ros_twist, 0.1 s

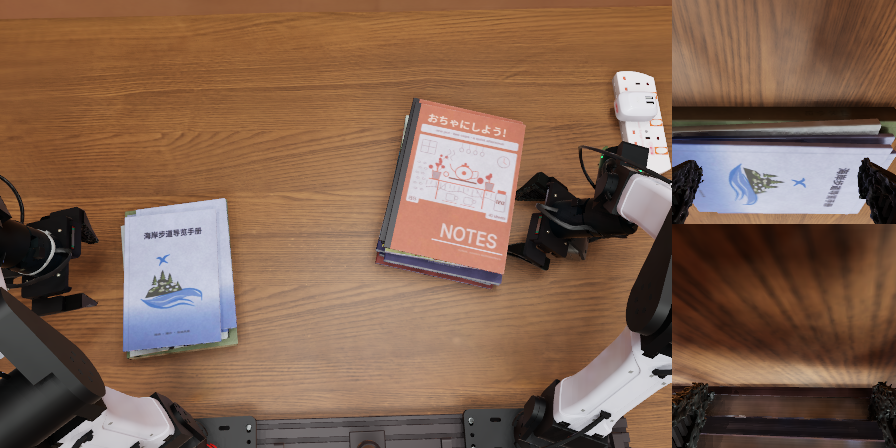R 326 -266 15, 22 56 -80, -95 32 -3, 89. L 241 386 101, 2 -24 -97, 99 10 0, 89. Camera 32 35 897, 32 -1 -95, -3 -100 0

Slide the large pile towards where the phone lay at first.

right_twist: {linear: {x: 0.008, y: 0.035, z: 0.003}, angular: {x: 0.00, y: 0.01, z: -0.12}}
right_gripper: {position: 0.090}
left_twist: {linear: {x: 0.000, y: 0.000, z: 0.000}, angular: {x: 0.00, y: 0.00, z: 0.00}}
left_gripper: {position: 0.090}
